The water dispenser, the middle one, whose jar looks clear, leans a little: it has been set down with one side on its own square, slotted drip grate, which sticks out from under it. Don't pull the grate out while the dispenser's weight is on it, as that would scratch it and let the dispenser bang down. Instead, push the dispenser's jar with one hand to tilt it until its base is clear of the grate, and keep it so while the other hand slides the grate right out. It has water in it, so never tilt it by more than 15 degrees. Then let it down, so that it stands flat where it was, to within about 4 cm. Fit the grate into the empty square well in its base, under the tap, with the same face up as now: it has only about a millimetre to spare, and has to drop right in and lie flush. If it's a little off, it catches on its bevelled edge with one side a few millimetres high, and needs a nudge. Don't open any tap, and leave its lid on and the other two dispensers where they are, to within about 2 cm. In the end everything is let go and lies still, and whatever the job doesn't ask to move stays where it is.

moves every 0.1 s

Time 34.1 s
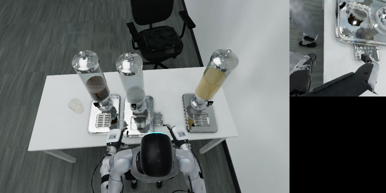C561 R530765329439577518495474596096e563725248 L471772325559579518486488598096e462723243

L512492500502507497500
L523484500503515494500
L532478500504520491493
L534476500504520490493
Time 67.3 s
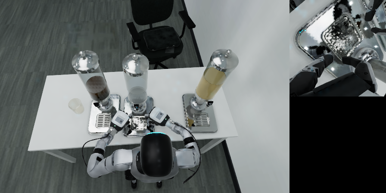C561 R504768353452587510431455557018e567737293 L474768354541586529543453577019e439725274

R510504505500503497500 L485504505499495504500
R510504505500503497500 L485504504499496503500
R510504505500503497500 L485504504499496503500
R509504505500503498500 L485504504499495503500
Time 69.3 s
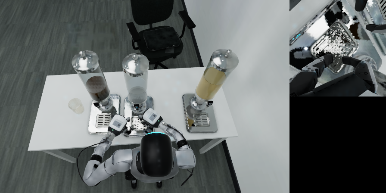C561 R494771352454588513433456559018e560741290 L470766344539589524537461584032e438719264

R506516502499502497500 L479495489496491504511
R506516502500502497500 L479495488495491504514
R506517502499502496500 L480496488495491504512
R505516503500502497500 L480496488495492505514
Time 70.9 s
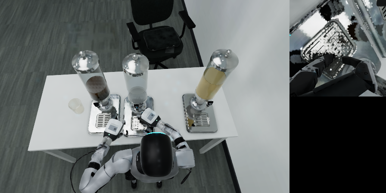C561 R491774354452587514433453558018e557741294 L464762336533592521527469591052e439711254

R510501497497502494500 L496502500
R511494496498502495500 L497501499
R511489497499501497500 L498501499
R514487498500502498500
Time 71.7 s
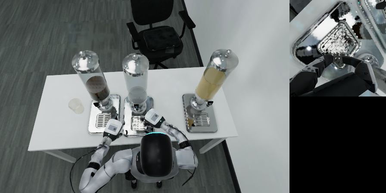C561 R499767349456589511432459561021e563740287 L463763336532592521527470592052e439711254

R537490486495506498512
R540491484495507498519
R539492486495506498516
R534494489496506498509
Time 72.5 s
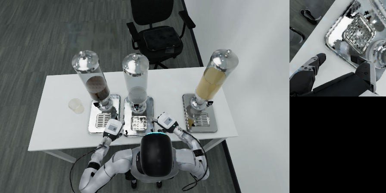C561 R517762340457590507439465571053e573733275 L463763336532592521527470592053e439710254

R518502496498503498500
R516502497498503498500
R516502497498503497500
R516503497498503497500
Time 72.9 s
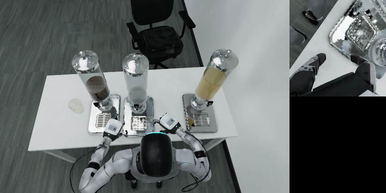C561 R521762339457590507439466572053e575732273 L463763336532592521527470592053e439710254

R515503497498503497500
R514504498498503498500
R511503499498503498500
R510504500498502498500
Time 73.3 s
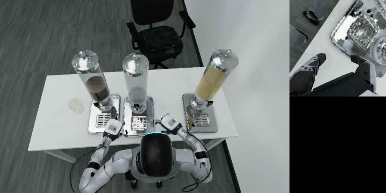C561 R522761338457590506440466573053e575731272 L463763336532592521527470592053e439710254

R509505500498502497500
R509505500498502497500
R509505501498503497500
R509505501498503497500
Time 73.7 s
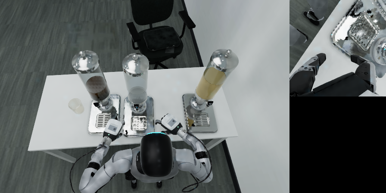C561 R522761338457590506440467572053e576731272 L463763336532592521527470592053e439710254

R509505501498503497500
R509506500498502497500
R509506500498502497500
R509506501498502497500
R509506501498503497500
R509506501498503497500
R509506501498503497500
R509506500498502497500
R509506500498502498500
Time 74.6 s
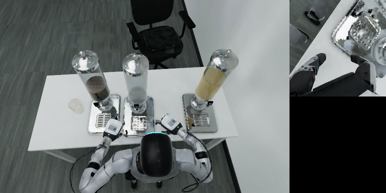C561 R522762338458591506439468573053e576731271 L463763336532592521527470592053e439710254

R507504501
R507504501
R507504501499502498500
R507504501499502498500
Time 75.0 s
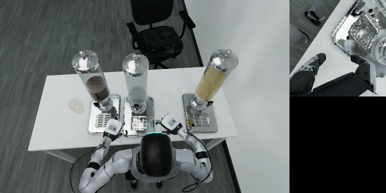C561 R523762338458591505440468573053e575731272 L463763336532592521527470592053e439710254

R497508512502500498485
R487512522504498499485
R483516526504497499495
R482521523502497498485
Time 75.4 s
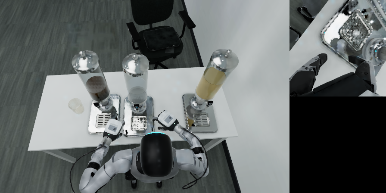C561 R516763345456589510438462568039e573734279 L463763336532592521527470592053e439710254

R481522524503497498485
R486519518502498498500
R489521516501498497492
R487520518502497498491
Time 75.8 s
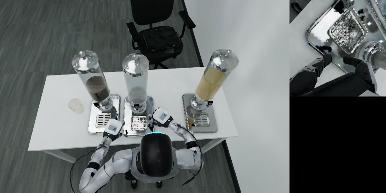C561 R509767352455588512435458563021e568737287 L463763336532592521527470592053e439710254

R488519517502498498494
R492522510501499498500
R497520505
R499519504
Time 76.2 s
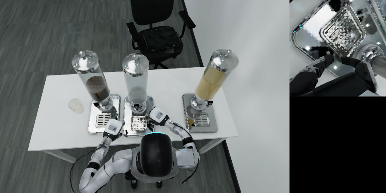C561 R504772355454588512433457561015e565738293 L463763336532592521527470592053e439710254

R501516503500501497500
R501513503500501497500
R500509503
R498506503
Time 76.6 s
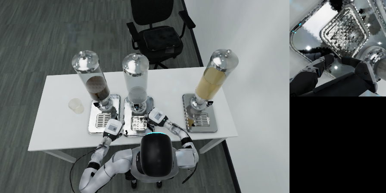C561 R503776355455588511433458561015e563739293 L463763336532592521527470592053e439710254

R496504503
R495503503
R494503503
R493503503
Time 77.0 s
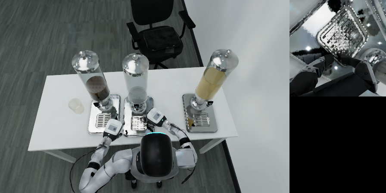C561 R500776355455588511433458561015e562739293 L463763336532592521527470592053e439710254

R492503503
R492503502
R494505502
R495507502
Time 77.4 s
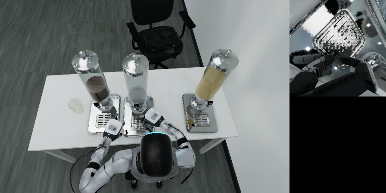C561 R497776355455588512433458561015e559740294 L463763336532592521527470592053e439710254

R496507502
R496509502
R498508502
R498508501
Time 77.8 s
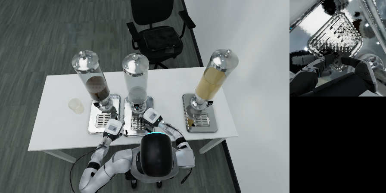C561 R494777355454588513434456561015e558740294 L463763336532592521527470592053e439710254

R501504500500500497500
R502500500499500497500
R505493500499500497500
R506486500
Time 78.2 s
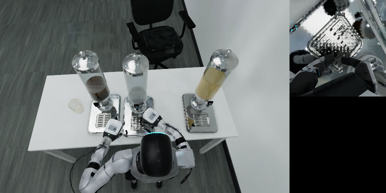C561 R494775355455589511433458561015e558740294 L463763336532592521527470592053e439710254

R507483501
R508484501
R512487497499502499507
R516488494499503498507
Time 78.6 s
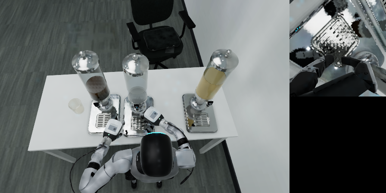C561 R497770354456589511433459562015e560740292 L463763336532592521527470592053e439710254

R522487490498503498512
R526487487498503498512
R529487484497504499521
R528488485498504499518
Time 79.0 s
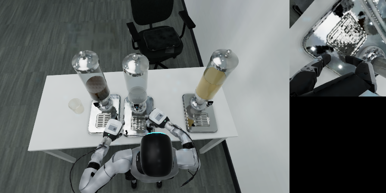C561 R506767349458590509435462566033e566739285 L463763336532592521527470592053e439710254

R524491488498503499510
R520492491499503499521
R518495492498503499520
R516497493498503499510
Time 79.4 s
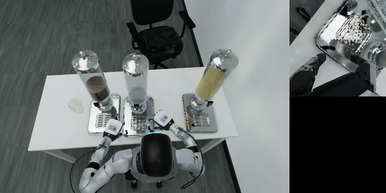C561 R512764345458590509437464569053e569737280 L463763336532592521527470592053e439710254

R514498495
R513499496
R512500496499502498500
R510499496
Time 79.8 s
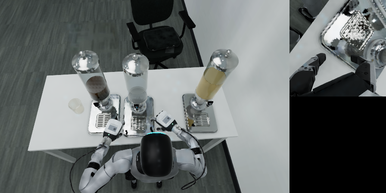C561 R515763344458590509438464570053e571735277 L463763336532592521527470592053e439710254

R510499496
R511501496498502498500
R509501498
R506501500
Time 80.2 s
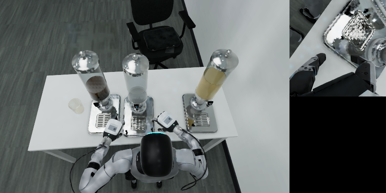C561 R517762342458590508439465571053e572734276 L463763336532592521527470592053e439710254

R505502500
R505503500
R505503500
R505503500
R505503500
R505503500
R505503500
R505503500
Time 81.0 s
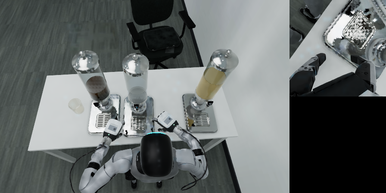C561 R517763342459591508438466571053e572734276 L463763336532592521527470592053e439710254

R504502500
R502501500
hold
hold
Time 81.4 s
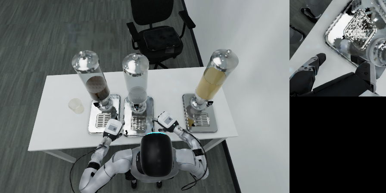C561 R518763342459591508438466571053e572734275 L463763336532592521527470592053e439710254

hold
hold
hold
hold
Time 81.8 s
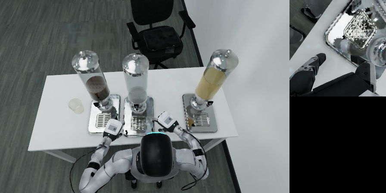C561 R518763342459591508438466571053e572734275 L463763336532592521527470592053e439710254

hold
hold
hold
hold
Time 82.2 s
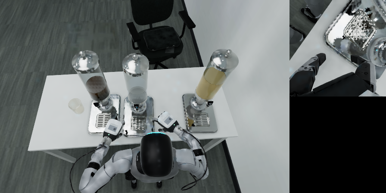C561 R518763342459591508438466571053e572734275 L463763336532592521527470592053e439710254

hold
hold
hold
hold
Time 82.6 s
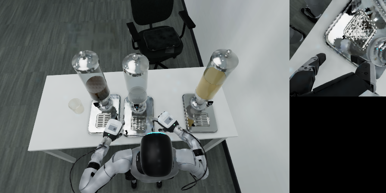C561 R518763342460591508438466571053e572734275 L463763336532592521527470592053e439710254

done
